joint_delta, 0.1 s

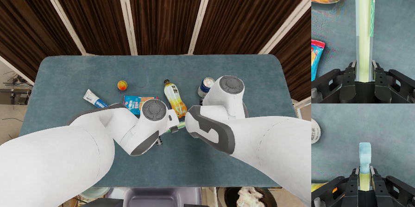R joints 5 11 0 -142 -1 153 28, 482 -212 84, 2 -1 -100, -93 -37 -2, 17. L joints -8 11 -22 -145 11 155 -17, 393 9 70, 1 1 -100, -93 -38 -1, 27. Camera 220 -12 859, 38 3 -93, 7 -100 -1

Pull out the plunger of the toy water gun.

R498483503491510480497483 L513478481487472488523474
